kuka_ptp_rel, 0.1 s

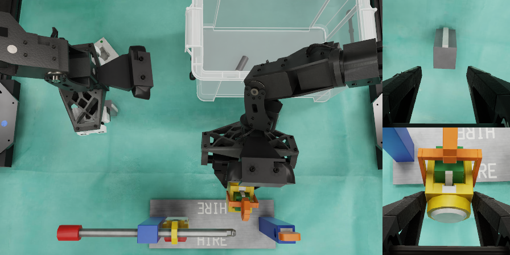R joints -2 16 20 -134 -63 65, -120 -84 106, -64 3 -76, 3 100 2, 42. L joints 7 -4 39 -1 54 -1, 32 184 84, 0 -1 -100, -99 -13 0, 44. Camera -132 2 687, 19 1 -98, 1 -100 -1

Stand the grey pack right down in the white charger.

R: PTP_REL {A1 0.34, A2 0.98, A3 0.51, A4 3.26, A5 0.05, A6 -1.82}
R: GRIP(29.9)
L: GRIP(44.5)
